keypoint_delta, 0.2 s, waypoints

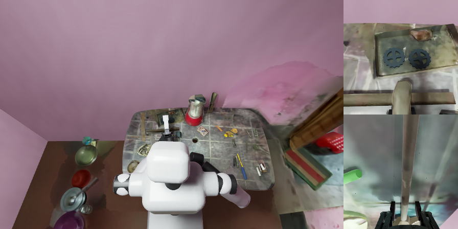R 30 1278 365, -41 91 4, -10 0 -100, 36. L -62 1271 644, -7 82 57, 99 0 12, 32. Camera 1294, -2 84 54, 100 2 0

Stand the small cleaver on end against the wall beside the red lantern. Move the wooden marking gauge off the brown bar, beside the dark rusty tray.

R500503500499500494500500503 L500500500467500496532500504
